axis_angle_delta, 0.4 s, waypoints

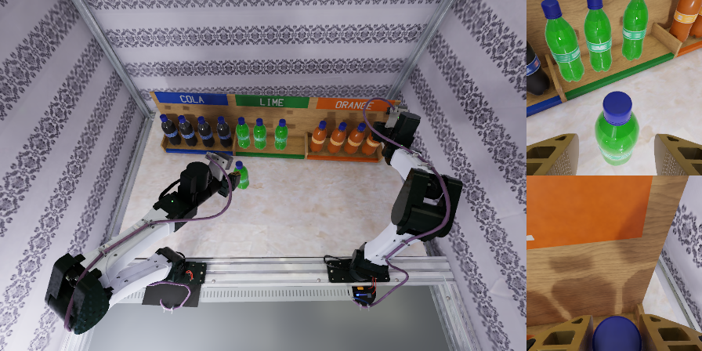R 491 -446 168, 87 -17 -46, -19 -98 -1, 28. L 295 118 180, 76 -47 -45, -53 -85 0, 48. Camera -104 1 848, 49 1 -87, 0 -100 -1

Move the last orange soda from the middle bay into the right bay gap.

right position: -0.1 0.3 -0.1; rotation: -0.33 -0.87 -0.38 1.2; gripper: 0.0
left position: 0.0 0.0 0.0; gripper: 4.8
